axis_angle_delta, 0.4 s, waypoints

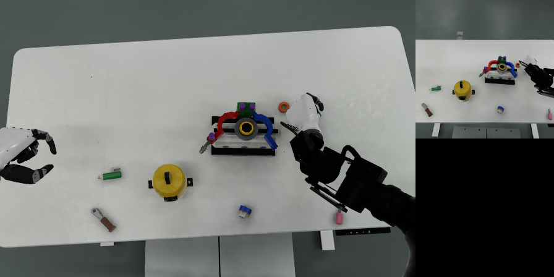R 505 -245 8, 10 -25 -96, 91 41 -1, 15, tips -41 130 186, -46 167 205, -49 122 152, -69 128 142, -89 134 133. L 347 346 219, -2 -65 -76, 99 -13 9, 21, tips 37 100 198, 41 157 210, 44 111 155, 65 115 148, 87 119 142. Camera 158 27 959, 30 0 -95, 0 -100 0

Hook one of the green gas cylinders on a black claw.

right position: 0.0 0.0 0.5; rotation: -0.25 0.09 -0.96 0.1; gripper: 0.0; index: 0.0 0.0 0.0; middle: 0.0 0.0 0.0; ring: 0.0 0.0 0.0; little: 0.0 0.0 0.0
left rotation: 0.23 0.69 0.68 0.1; gripper: 2.6
